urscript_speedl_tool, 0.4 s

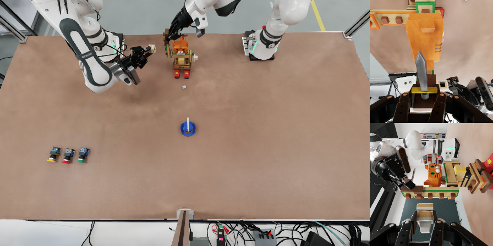R -204 699 655, 77 -1 64, 1 100 0, 31. L -98 652 703, -67 74 0, -4 -3 -100, 39. Camera 928, -2 94 33, 100 2 0

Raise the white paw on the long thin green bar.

speedl(in_tool([-0.024, -0.081, 0.065, -0.08, -0.04, 0.02]), a=5) # right
rq_move(254) # right
speedl(in_tool([0.003, 0.000, 0.003, 0.00, 0.00, 0.00]), a=5) # left
rq_move(254) # left
